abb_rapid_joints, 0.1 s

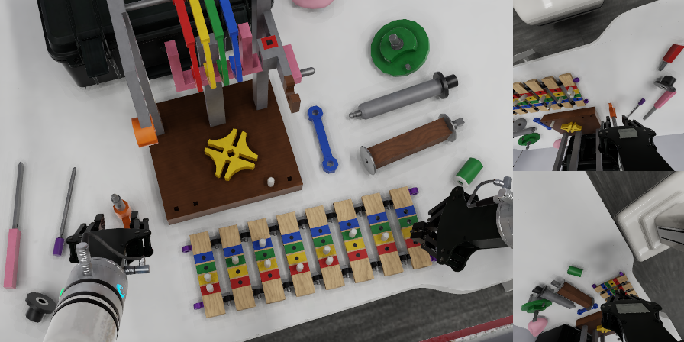R joints 1 92 -131 -90 55 39 144, 252 -170 49, 26 41 -87, -84 54 0, 7. L joints -5 -109 136 87 14 -41 128, 355 166 54, 63 -12 -77, 19 98 0, 35. Camera 110 69 822, 32 -9 -94, -27 -96 0
T_ROB_R: MoveAbsJ [0.8,91.8,-131.2,-90.0,54.6,38.5,144.5], vmax, fine, tool0;
T_ROB_R: g_MoveTo 6.6;
T_ROB_L: MoveAbsJ [-4.6,-108.7,136.5,86.9,14.3,-40.6,127.5], vmax, fine, tool0;
T_ROB_L: g_MoveTo 35.5;

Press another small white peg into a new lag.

T_ROB_R: MoveAbsJ [0.8,92.1,-131.5,-89.1,55.0,37.8,143.7], vmax, fine, tool0;
T_ROB_R: g_MoveTo 0.0;
T_ROB_L: g_MoveTo 36.0;
